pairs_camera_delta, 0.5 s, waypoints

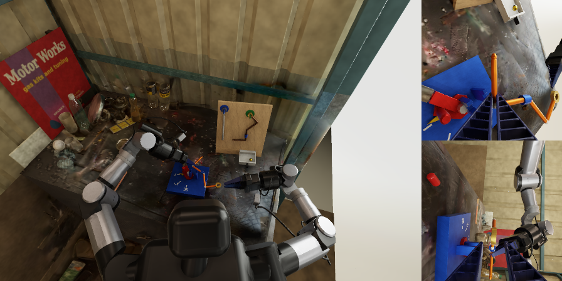R 70 203 1001, -98 18 -6, -5 -56 -83, 30. L -84 113 1075, 73 36 58, 61 3 -79, 7. Camera 1040, 0 -63 -78

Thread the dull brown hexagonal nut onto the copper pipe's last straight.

R: position x=-2 y=+17 z=-7 rotation rx=+17.1 ry=-4.3 rz=-13.4 grip=-1 | L: rotation rx=+0.1 ry=+0.0 rz=+0.0 grip=-7
